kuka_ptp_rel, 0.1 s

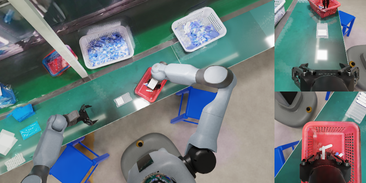R joints -133 -40 66 92 22 0 -47, 430 -304 17, -5 11 -99, 91 42 0, 17. L joints -33 -47 96 -77 -53 0 49, 499 123 50, -5 -57 -82, -100 9 0, 103. Camera 229 -44 1303, 19 -12 -98, -55 -84 0

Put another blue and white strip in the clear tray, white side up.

R: PTP_REL {A1 0.01, A2 0.09, A3 -0.04, A4 0.01, A5 0.07, A6 0.05, A7 0.01}
R: GRIP(15.8)
